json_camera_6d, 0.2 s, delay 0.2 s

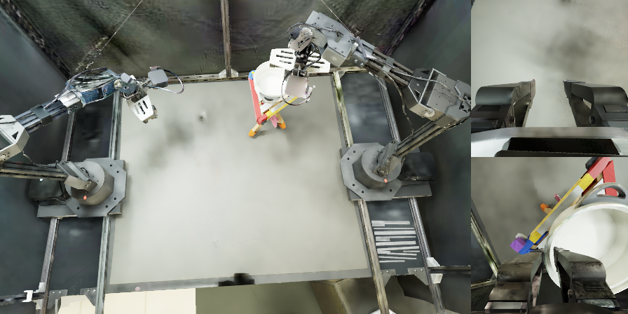R 163 -214 859, -1 33 94, -98 -18 5, 8. L -274 -150 990, 23 21 95, 51 80 -31, 30. Camera 1022, -1 -34 -94
{"right": {"position": [0.163, -0.214, 0.859], "rotation": [-0.183, 0.927, -0.327, -0.983, -0.177, 0.048], "gripper": 0.008}, "left": {"position": [-0.274, -0.150, 0.990], "rotation": [0.828, -0.555, -0.080, 0.509, 0.805, -0.305], "gripper": 0.030}}

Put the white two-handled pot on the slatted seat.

{"right": {"position": [0.164, -0.210, 0.871], "rotation": [-0.183, 0.924, -0.336, -0.983, -0.168, 0.076], "gripper": 0.000}, "left": {"position": [-0.274, -0.151, 0.990], "rotation": [0.828, -0.555, -0.080, 0.510, 0.804, -0.305], "gripper": 0.030}}
